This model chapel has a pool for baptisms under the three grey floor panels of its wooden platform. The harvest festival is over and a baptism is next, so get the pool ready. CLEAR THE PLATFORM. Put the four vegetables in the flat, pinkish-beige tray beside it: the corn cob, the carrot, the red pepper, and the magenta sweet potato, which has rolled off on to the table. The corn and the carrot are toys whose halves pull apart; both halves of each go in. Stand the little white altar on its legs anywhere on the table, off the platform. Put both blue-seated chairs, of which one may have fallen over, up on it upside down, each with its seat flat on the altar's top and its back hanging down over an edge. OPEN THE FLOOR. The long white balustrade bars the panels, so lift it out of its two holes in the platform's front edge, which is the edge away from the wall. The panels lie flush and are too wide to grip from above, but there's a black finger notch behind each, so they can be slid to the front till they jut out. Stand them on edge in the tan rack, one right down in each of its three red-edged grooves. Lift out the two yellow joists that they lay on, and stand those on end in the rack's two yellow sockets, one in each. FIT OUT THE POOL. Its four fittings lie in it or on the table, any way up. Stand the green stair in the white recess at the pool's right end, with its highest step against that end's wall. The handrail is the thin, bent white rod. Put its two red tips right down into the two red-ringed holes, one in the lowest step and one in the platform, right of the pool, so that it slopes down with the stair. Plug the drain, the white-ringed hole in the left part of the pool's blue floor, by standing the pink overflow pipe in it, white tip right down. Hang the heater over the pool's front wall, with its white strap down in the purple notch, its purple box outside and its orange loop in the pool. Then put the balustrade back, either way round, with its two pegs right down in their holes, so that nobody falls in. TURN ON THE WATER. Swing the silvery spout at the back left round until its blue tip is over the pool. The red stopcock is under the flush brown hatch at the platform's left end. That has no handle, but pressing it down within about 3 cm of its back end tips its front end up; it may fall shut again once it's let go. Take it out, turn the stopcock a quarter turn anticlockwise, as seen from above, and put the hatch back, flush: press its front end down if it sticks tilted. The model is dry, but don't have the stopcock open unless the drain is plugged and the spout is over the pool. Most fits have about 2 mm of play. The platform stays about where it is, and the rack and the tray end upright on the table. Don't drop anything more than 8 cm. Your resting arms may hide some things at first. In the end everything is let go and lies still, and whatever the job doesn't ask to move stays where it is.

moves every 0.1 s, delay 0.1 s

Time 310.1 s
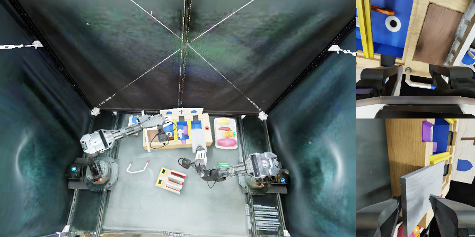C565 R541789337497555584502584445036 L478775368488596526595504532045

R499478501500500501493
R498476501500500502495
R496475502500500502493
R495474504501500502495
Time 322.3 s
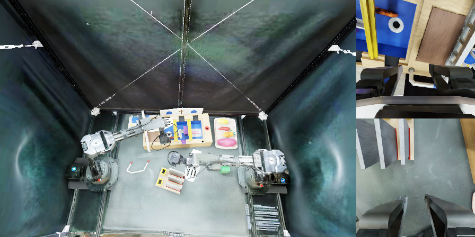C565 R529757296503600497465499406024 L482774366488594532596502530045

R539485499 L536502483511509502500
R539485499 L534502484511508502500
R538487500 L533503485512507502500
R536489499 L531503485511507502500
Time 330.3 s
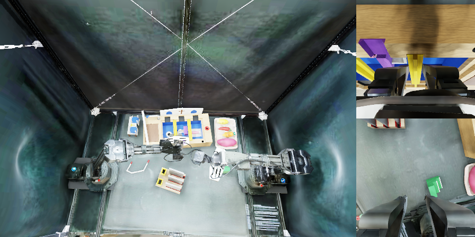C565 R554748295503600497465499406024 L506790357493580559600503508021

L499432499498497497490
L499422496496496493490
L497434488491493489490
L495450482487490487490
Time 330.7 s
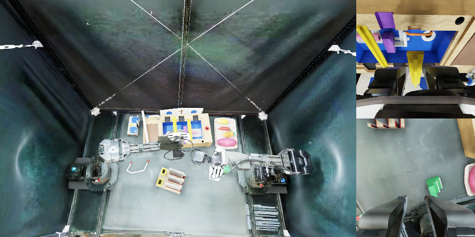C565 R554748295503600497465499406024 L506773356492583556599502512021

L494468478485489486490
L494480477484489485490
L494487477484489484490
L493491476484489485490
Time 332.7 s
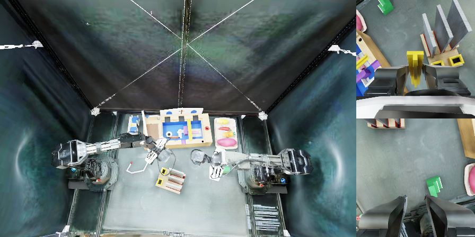C565 R554748295503600497465499406024 L494762313552583480555485582021

L496497477483487486490
L496497477483488486490
L496504477484490487490
L497510479486491489490
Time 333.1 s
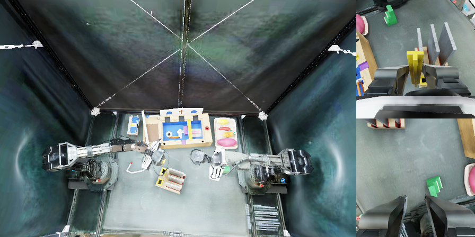C565 R554748295503600497465499406024 L491762305567569474541495591021

L499511486490493493490
L501511493494496496490
L502511497497498498490
L502513499
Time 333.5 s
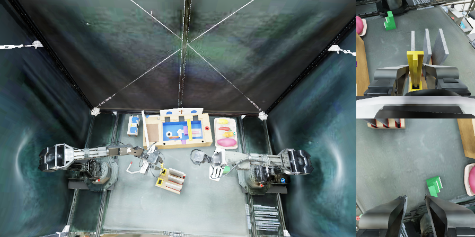C565 R554748295503600497466499406024 L490765301575560472534501594021

L502514499
L502512499
L502512499
L502512499
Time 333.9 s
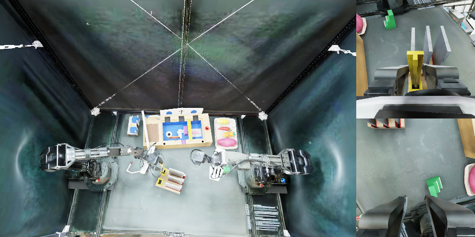C565 R554748295503600497466499406024 L490768301576560473534501594021

L502512499
L501508499
L501505499
L501504499
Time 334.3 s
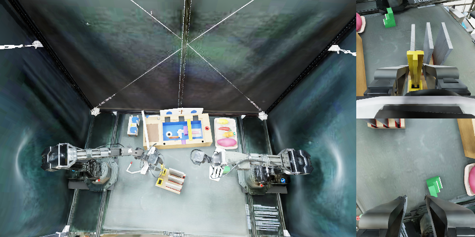C565 R554748295503600497466499406024 L490771301576559472533501594021

L502504499
L502504499
L501503499
L501504499
L502503499
L502503499
L501503499
L502503499
L502503499
L502503499
L502503499
L502503499
L502503499
L501502499
L502503499
L501507499500501501490
L501511499
L501514499
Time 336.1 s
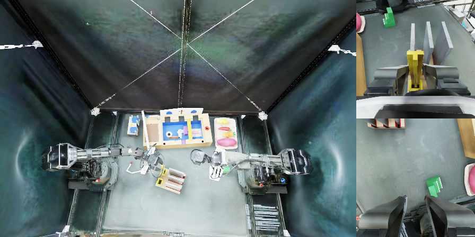C565 R554748295503600497466499406024 L490772301575560472534501594021

L501515500
L502517500
L501517500
L501515499
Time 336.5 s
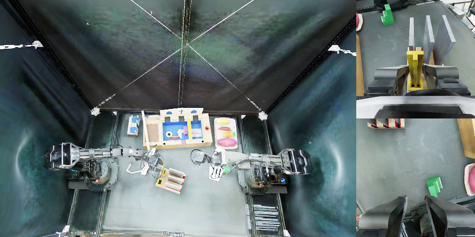C565 R554748295503600497466499406024 L490775301575560472535500594021

L501514499
L501513499
L500513499
L500513499
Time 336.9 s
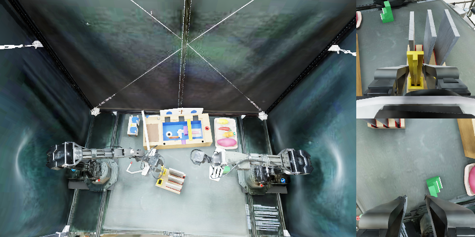C565 R554748295503600497466499406024 L490779301575559472534500594021

L501513499
L500510499
L500506499
L500504499
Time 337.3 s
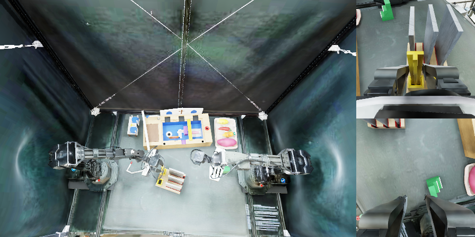C565 R554748295503600497466499406024 L490781301576559472534501594021

L501504499
L500505499
L500505499
L501504499
L500504498
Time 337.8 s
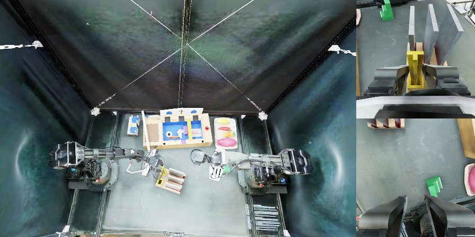C565 R554748295503600497466499406024 L490781301575559472534501594021

L500504499
L500504499
L500504499
L500503499
L500504499
L500503499
L500503499
L500503499
L500503499500501501518
L500503499500501501518
L501502499499500501515
L501501499
L501501499
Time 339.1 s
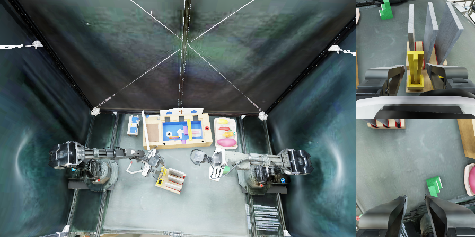C565 R554748295503600497466499406024 L490782301575560472534501594037

hold
hold
R503500488500495500500 L491491502
R506501474500490500500 L481480506
R508500468500487500500 L477475509
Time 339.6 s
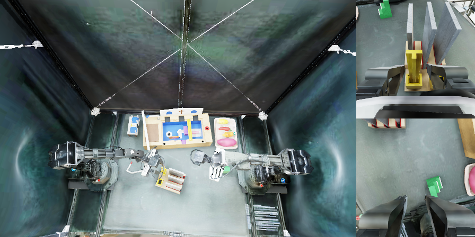C565 R554748294503600497467499405024 L489781301574560471534503594037

R509499466500486500500 L484469510502501500500
R509499468500487500500 L492464507503501501500
R510500467500487500500 L500457507505502500500
R508500477500490500500 L503467506505502499500
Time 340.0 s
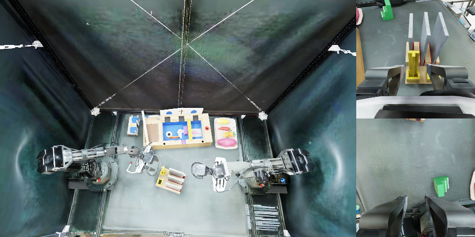C565 R556748283504600498483498402024 L483771302573562471535504594037

R510499474500489500500 L508476511508504503500
R511499468500487500500 L514480516512506506500
R511499468500487500500 L514484516511505506500
R511499466500486501500 L515490516512506507500
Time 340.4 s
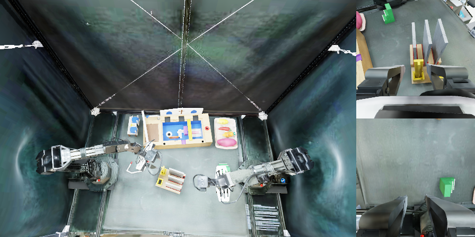C565 R558748273504600498497498400024 L485763305568568473540497592037

R510499464500486501500 L517494516513508508500
R508499468500487501500 L515495513512507507500
R504499480500492500500 L517496514513508508500
R499499493 L519496517515509509500
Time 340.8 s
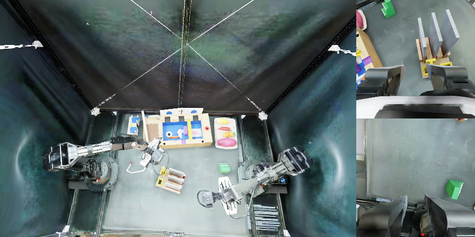C565 R562749262504600499512498401024 L489763311557579478548489587037

R499499498 L521496519517510510500
R499499498 L522496520517510511500
R499498498 L523495520517510511505
R499498498 L522495520518510511505
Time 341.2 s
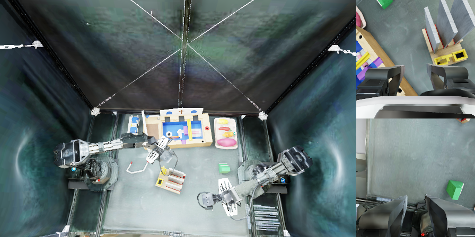C565 R562749261505600499513498401024 L495763317543590488561482578038

R499498498 L522494521518510511500
R499498498 L522494520517510511500
R499498498 L522493520517510510500
R499498498 L522493520518510510500
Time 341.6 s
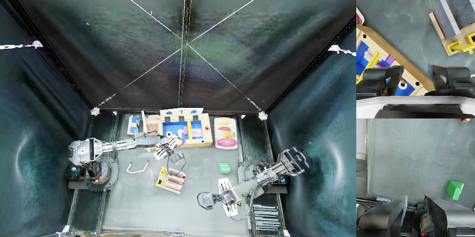C565 R562749261505600499513498401024 L502764324527596502573478565042

R499498498 L522492520518510510500
R499498498 L522493520518511511500
R499498498 L522492520518511511500
R499498498 L522492520518511511500
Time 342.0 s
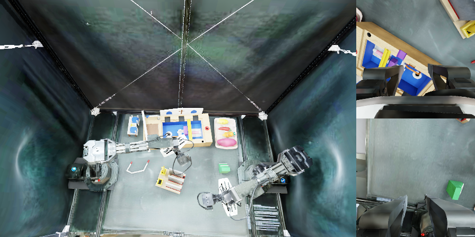C565 R562749261505600499513498401024 L508764330513597519584479551042

R499498498 L522491520518510510505
R499498498 L522491520517510510505
L522490520517510510500
L521489520518511510500
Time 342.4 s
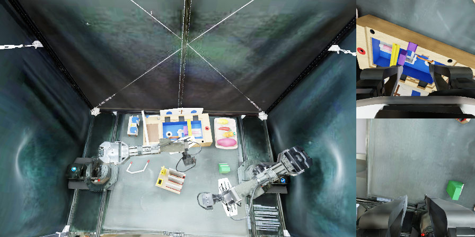C565 R562748261504600499513498401024 L515765337501593537592485535046

L521489520518511510500
L521488520518510510500
L522491520518510510500
L522494521518510510500
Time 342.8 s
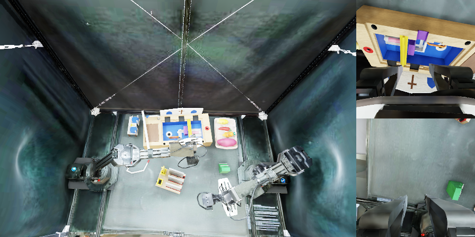C565 R562748261504600499513498401024 L522765344493583555598495520046

L519506517514508506500
L515514513510505502500
L513516508506504500500
L509512507504502500500
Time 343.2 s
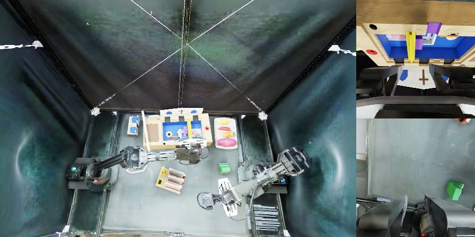C565 R562748261504600499513498401024 L528772349491574567599502511046

L505508506503501500500
L503506506
L503502506502501497500
L501502506
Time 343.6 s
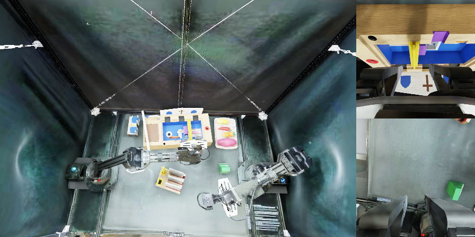C565 R562748261504600499513498401024 L530778350491572568599504509046

L500501506
L500497507
L500496508
L499497509
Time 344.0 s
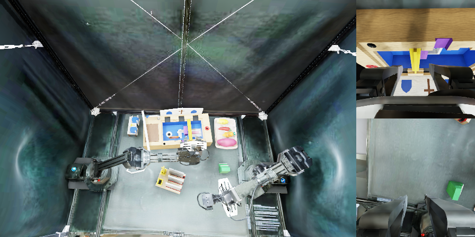C565 R562748261504600499513498401024 L530782351492572569600503508046

L499497508
L499495507
L499493506
L500491505
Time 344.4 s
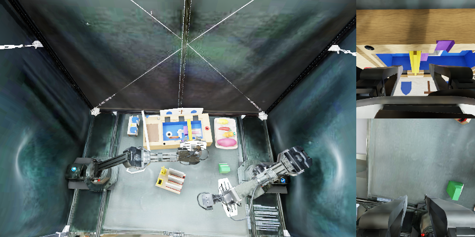C565 R562748261504600499513498401024 L530783352492572569600503508046

L500491505
L500491505
L500490505
L500490505
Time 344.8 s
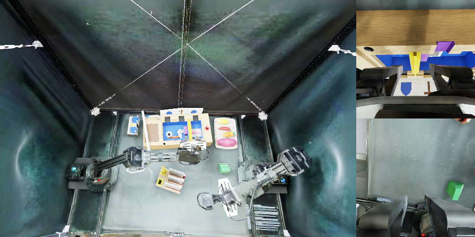C565 R562748261504600499513498401024 L530784352492572569600503508046

L500490505
L500491503
L500492502
L501492501
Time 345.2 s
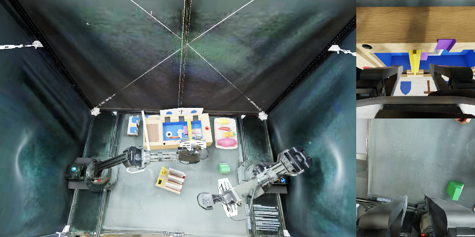C565 R562748261504600499513498401024 L530784353492572569600503509046

L500492500
L500492500
L500492501
L500492500
L500492501
L500492501
L500494500
L500494500
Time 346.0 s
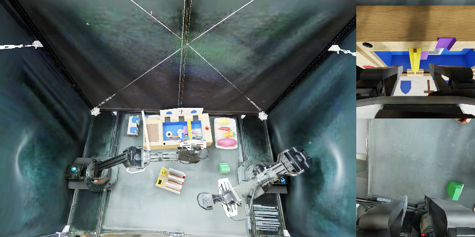C565 R562748261504600499513498401024 L530783353492572569600502509046

L500494500
L500494500
L500495500
L500495500
L500497500
hold
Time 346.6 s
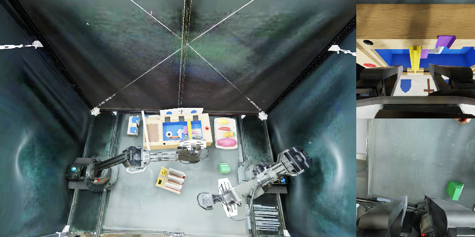C565 R562748261504600499513498401024 L530782353493572569600502509046

hold
hold
L500507503
L500514505
L499516507
